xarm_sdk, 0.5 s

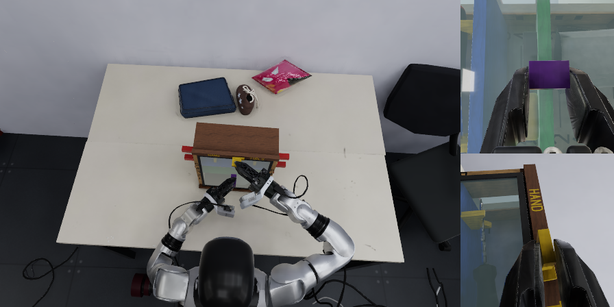R 315 -17 292, 56 82 13, -8 -11 99, 13. L 321 -7 136, 70 -71 0, 0 0 -100, 26. Camera -18 10 1096, 42 -1 -91, 3 -100 2
right.set_servo_cartesian([314.9, -17.0, 292.1, 82.3, 0.1, 145.5])
right.set_gripper_position(128)
left.set_servo_cartesian([320.7, -7.4, 135.7, -90.1, -0.1, -135.6])
left.set_gripper_position(263)

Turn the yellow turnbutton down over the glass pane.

right.set_servo_cartesian([314.5, -16.6, 290.8, 76.7, -10.0, 147.9])
right.set_gripper_position(196)
left.set_servo_cartesian([320.7, -7.6, 135.6, -90.1, -0.1, -135.6])
left.set_gripper_position(0)
